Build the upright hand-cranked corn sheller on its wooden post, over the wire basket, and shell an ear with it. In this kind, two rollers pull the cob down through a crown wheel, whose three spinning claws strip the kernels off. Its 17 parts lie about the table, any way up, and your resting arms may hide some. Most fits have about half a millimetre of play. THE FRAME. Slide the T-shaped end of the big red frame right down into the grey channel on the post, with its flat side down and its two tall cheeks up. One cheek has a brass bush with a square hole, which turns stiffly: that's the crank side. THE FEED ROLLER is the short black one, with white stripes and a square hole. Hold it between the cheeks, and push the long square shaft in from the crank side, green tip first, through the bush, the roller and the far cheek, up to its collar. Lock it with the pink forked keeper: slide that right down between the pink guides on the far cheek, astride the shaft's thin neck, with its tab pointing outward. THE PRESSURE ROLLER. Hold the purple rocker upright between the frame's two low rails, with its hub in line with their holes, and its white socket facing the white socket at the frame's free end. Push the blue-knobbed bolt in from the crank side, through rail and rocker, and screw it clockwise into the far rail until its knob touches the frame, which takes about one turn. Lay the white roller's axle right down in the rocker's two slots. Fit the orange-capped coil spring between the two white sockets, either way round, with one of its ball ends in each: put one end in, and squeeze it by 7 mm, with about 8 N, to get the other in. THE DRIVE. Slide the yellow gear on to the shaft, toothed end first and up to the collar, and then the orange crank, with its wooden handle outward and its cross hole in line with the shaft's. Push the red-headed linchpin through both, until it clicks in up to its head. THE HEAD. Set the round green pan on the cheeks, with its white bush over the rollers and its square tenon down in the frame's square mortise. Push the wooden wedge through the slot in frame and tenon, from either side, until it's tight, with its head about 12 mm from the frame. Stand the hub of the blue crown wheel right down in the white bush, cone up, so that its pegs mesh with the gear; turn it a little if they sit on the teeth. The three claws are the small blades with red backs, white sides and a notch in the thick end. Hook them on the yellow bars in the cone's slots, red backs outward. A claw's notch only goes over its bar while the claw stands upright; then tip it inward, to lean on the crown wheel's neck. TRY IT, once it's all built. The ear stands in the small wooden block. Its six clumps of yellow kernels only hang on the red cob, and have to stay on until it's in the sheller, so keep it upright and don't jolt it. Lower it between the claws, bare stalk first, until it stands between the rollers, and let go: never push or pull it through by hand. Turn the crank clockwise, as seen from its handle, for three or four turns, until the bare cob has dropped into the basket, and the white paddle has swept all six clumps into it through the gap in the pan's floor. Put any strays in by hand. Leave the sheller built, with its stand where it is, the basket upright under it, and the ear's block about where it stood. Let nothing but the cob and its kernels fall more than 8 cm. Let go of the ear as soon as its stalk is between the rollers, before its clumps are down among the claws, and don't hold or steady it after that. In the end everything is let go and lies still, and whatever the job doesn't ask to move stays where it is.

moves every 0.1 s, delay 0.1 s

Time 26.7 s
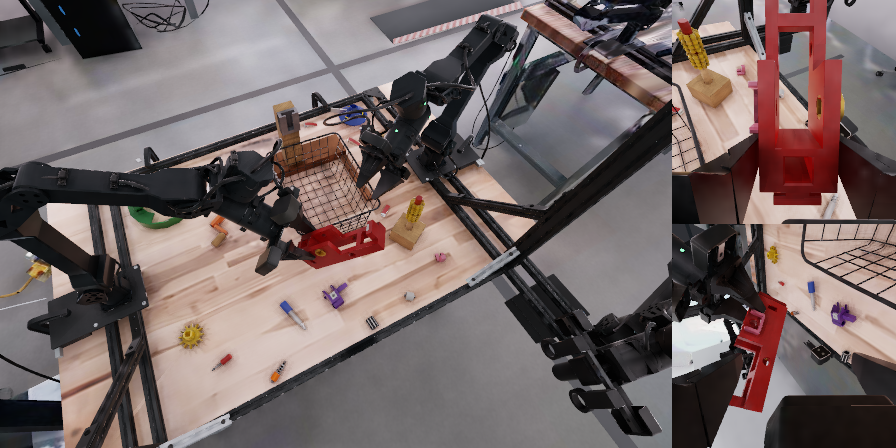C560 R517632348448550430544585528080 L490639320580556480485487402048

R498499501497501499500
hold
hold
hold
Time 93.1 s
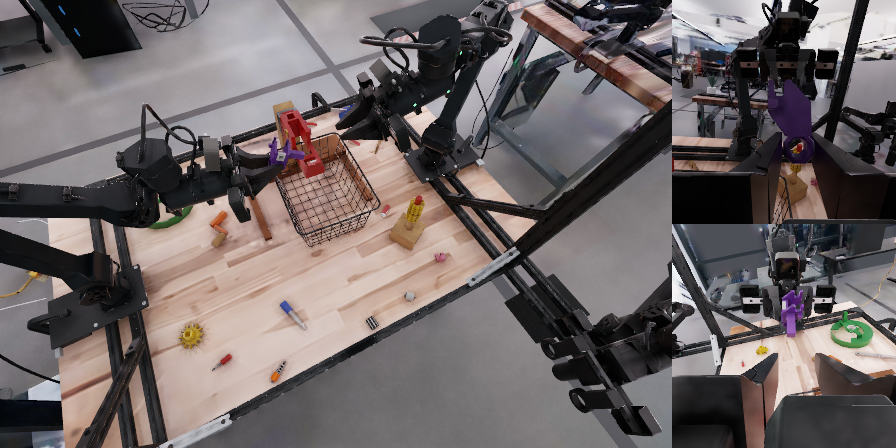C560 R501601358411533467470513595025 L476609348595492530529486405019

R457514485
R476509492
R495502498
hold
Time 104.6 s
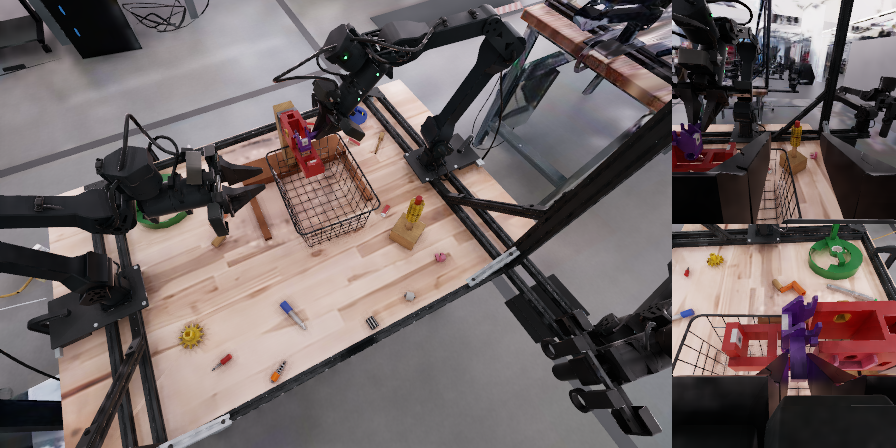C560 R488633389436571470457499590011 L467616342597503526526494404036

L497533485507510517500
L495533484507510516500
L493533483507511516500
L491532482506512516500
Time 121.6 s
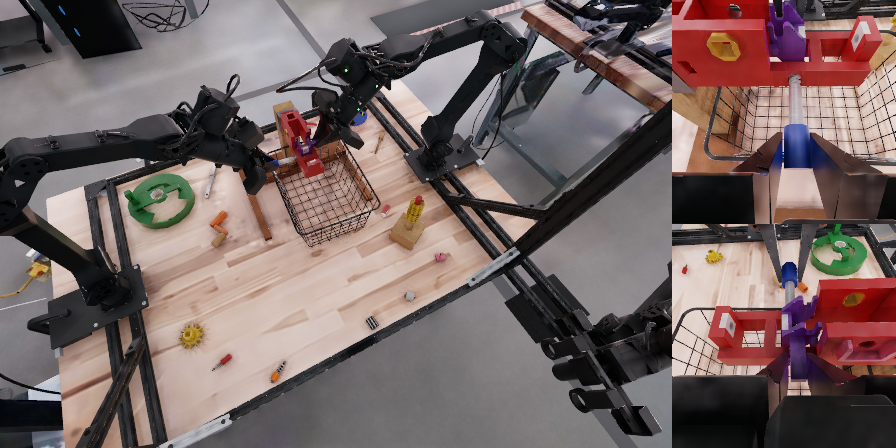C560 R488640389435569469457500590011 L464645377565570531542502409018

L503500502
L504500502
L504500503
L504500502
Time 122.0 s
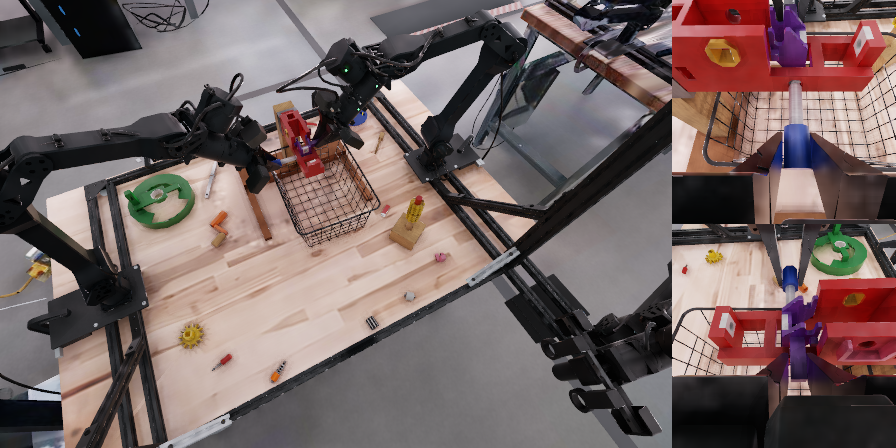C560 R488640389435569469457500590011 L465645378565570531542502409018

L501499502
L500500500
hold
hold
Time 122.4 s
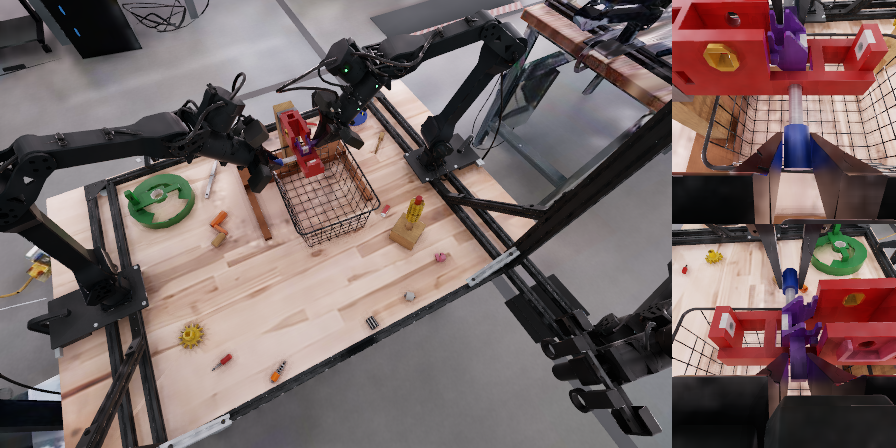C560 R488640389435569469457500590011 L466645378565570531542502409018

L504500502
L508500504
L506499503
L505499503
L505500502
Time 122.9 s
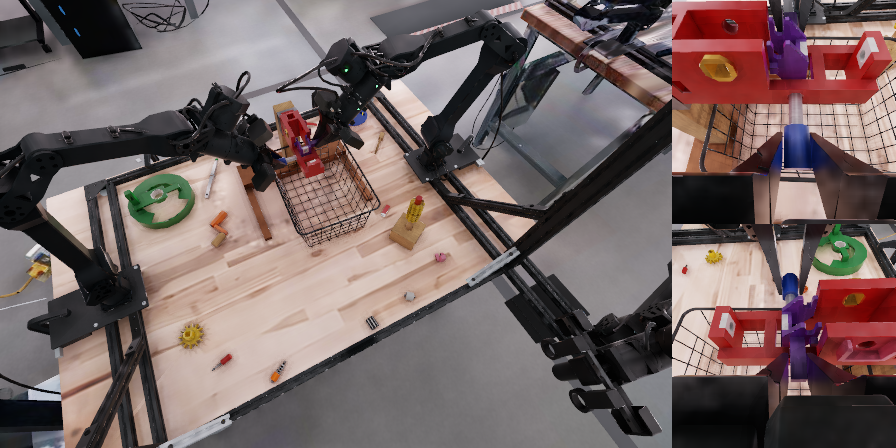C560 R488640389435569469457500590011 L468645379565570531541501409018

L506499502
L504500502
L504499502
L505500502
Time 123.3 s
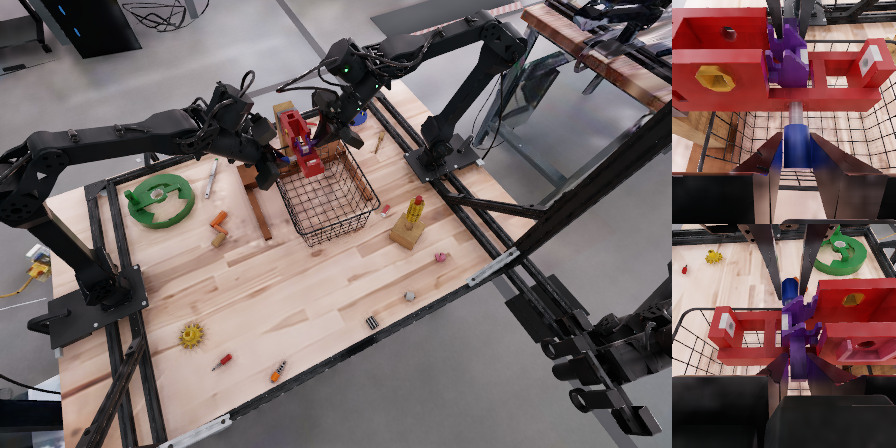C560 R488640389435569469457500590011 L470645380565570531542502409018

L505499502
L504499502
L502498501
hold
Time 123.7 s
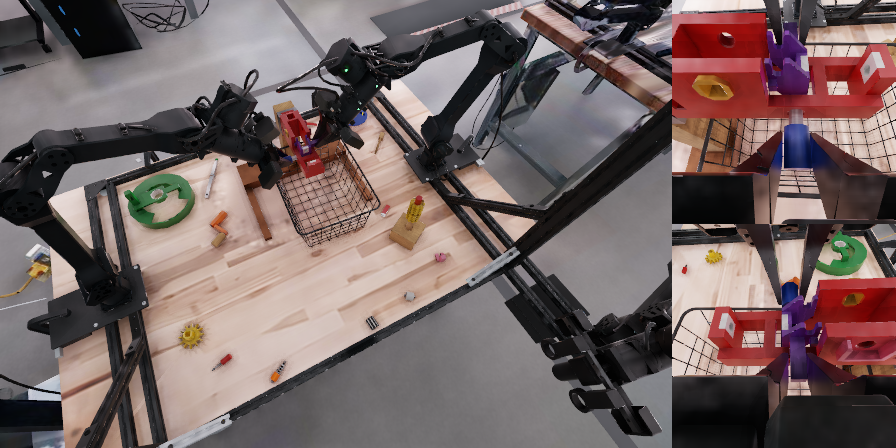C560 R488640389435569469457500590011 L471645380565570531541501409018

hold
hold
hold
hold
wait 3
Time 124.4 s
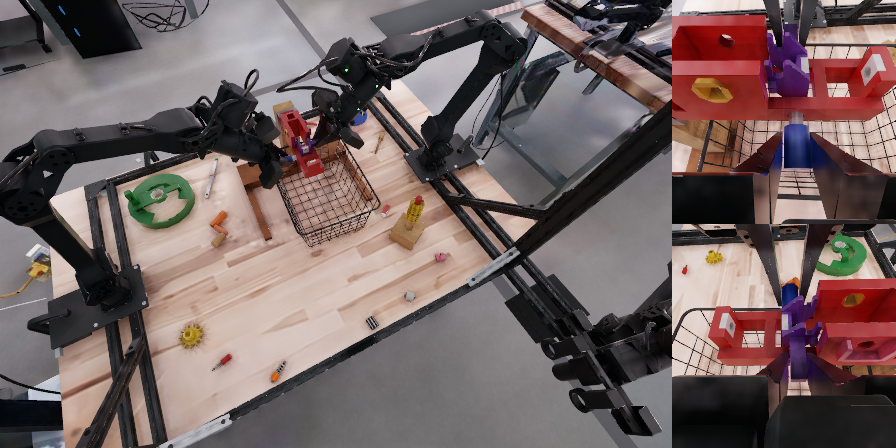C560 R488640389435569469457500590011 L472645381565570531542501409018

hold
R500500499506501502490 L499501500500500500514
R500499498513502505490 L500500500499500499512
R501500497515502506490 L500501500500500500510
R502500498515501506490
R502500498515501506490 L499502501
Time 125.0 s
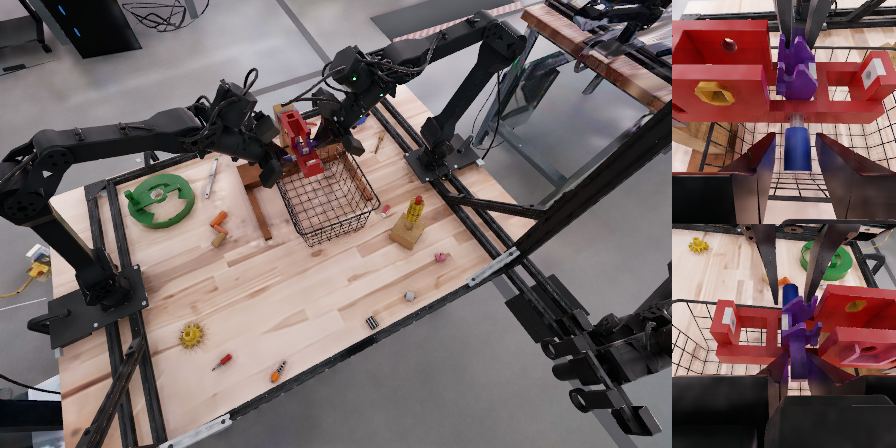C560 R488640388430569481459483590011 L472645381565569531542501409028

R501501498515501507490
R501501499509501504490
R501500500503500501490
hold
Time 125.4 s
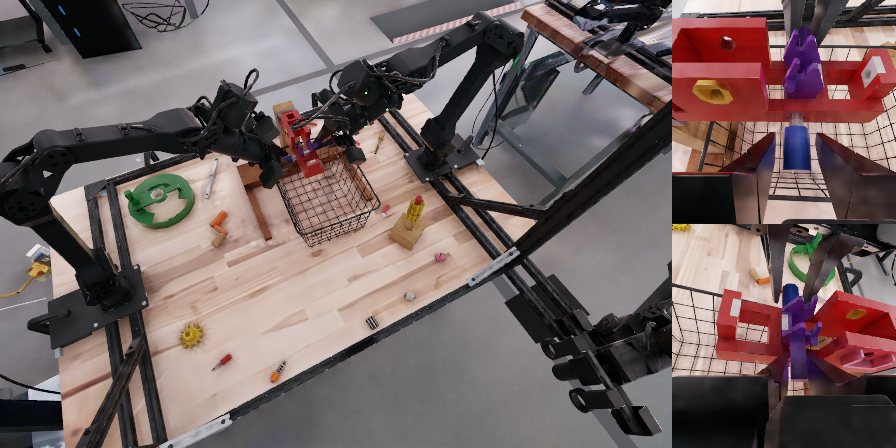C560 R489640387425566492461465585011 L472645381565569531542501409028

hold
hold
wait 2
R500500500500500500514
R499499500500500500508
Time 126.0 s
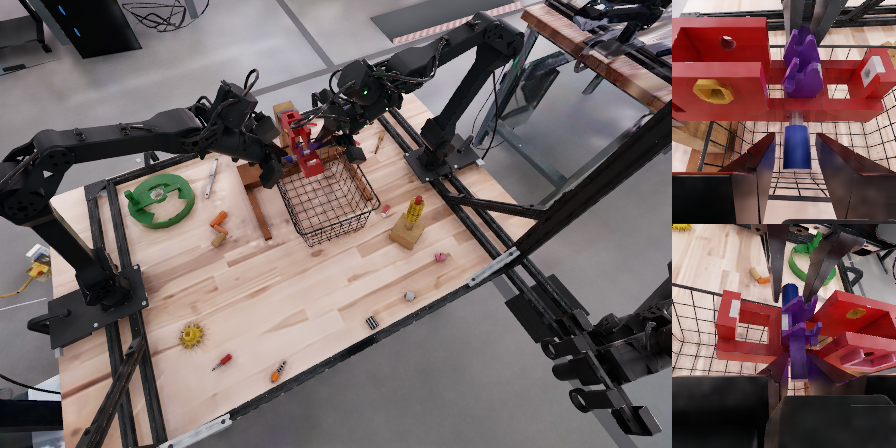C560 R489640387425566492461466585011 L472645381565569531542501409028

R500500500500500500506
hold
hold
hold
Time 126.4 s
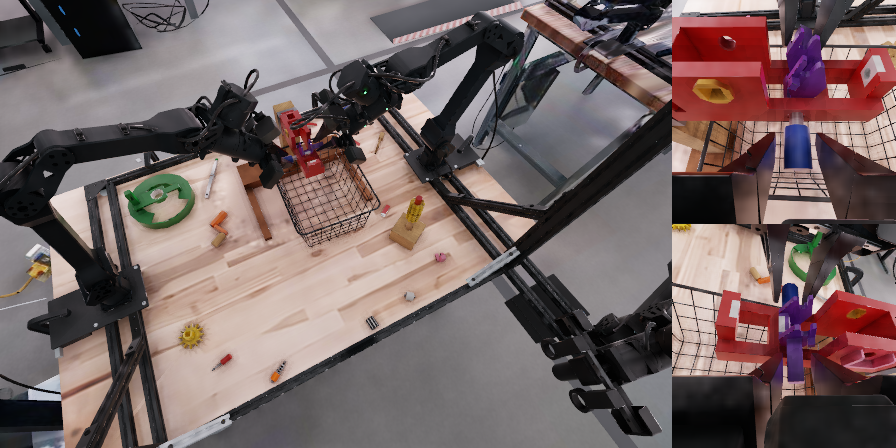C560 R489640387425566492460466585019 L472645381565569531542501409028

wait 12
L500499499503500493500
L499499500506500487500
L499501499507501484500
L499499500507501483500
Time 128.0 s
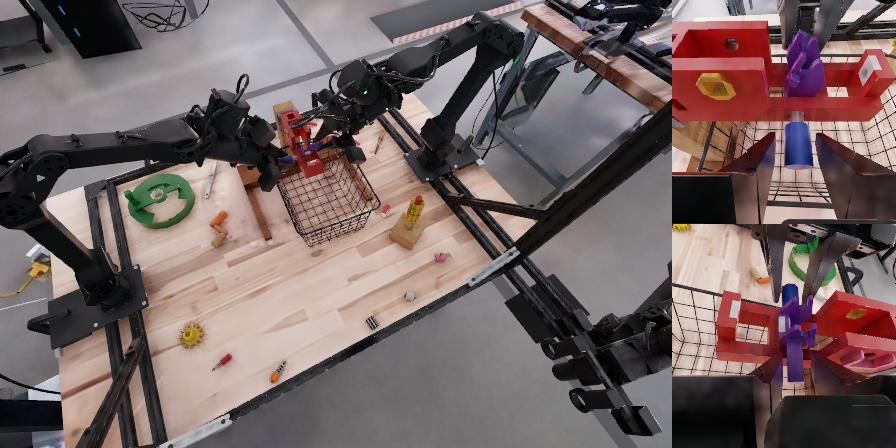C560 R489640387425566492460466585019 L472646381570563534542502409028

L499499499507500483500
L499499499508500483500
L499498499508500483500
L498498499508501483500
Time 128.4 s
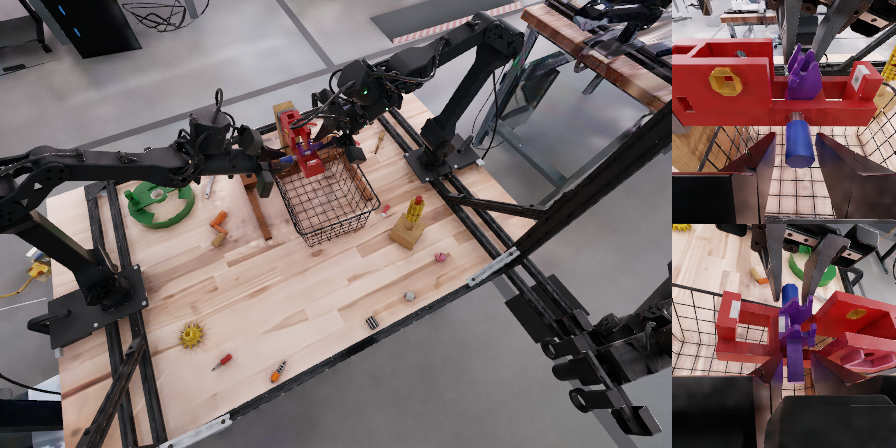C560 R489640387425566492460466585019 L471645381583541539542502409028

L498499500507500483500
L499500499507500484500
L499500499507500484500
L498499500508500483500
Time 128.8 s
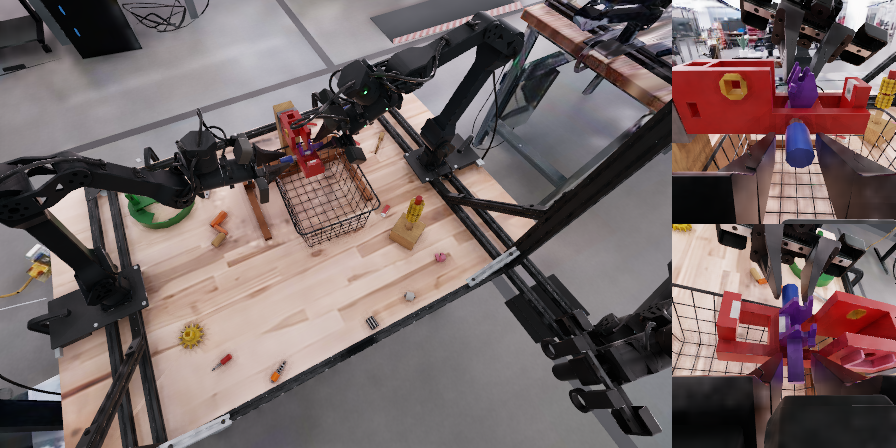C560 R489640387425566492460466585019 L471645381589516542542502409028

L499500499484500480500
L500499499461501477500
L500500499448502476500
L500499500449502476500
